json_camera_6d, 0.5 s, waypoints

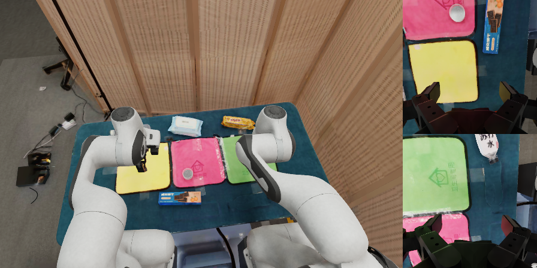R 228 112 1005, -1 56 83, 4 83 -56, 85. L -235 109 979, 0 52 85, 5 85 -52, 85. Camera 1194, -1 -53 -85
{"right": {"position": [0.228, 0.112, 1.005], "rotation": [0.999, -0.027, 0.027, 0.038, 0.830, -0.556], "gripper": 0.085}, "left": {"position": [-0.235, 0.109, 0.979], "rotation": [0.999, -0.045, 0.026, 0.052, 0.852, -0.521], "gripper": 0.085}}

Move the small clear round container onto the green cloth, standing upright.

{"right": {"position": [0.033, 0.140, 1.103], "rotation": [0.997, -0.069, 0.043, 0.082, 0.837, -0.542], "gripper": 0.085}, "left": {"position": [-0.235, 0.109, 0.979], "rotation": [0.999, -0.045, 0.026, 0.052, 0.852, -0.521], "gripper": 0.085}}
